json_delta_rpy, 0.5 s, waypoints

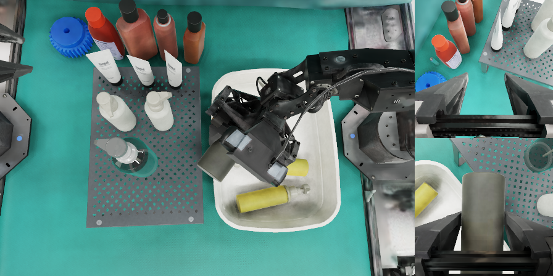R -54 -68 199, -30 43 -85, 58 79 20, 51. L 80 261 278, 26 -68 -68, -93 -36 0, 46. Camera -127 -8 691, 18 -5 -98, 0 -100 5

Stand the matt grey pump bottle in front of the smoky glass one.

{"right": {"position": {"x": -46.5, "y": 53.5, "z": 51.8}, "rotation": {"roll": 0.1, "pitch": -28.5, "yaw": 21.5}, "grip": 0.16}, "left": {"position": {"x": 0.2, "y": 0.1, "z": 0.2}, "rotation": {"roll": 0.0, "pitch": -0.1, "yaw": 0.0}}}
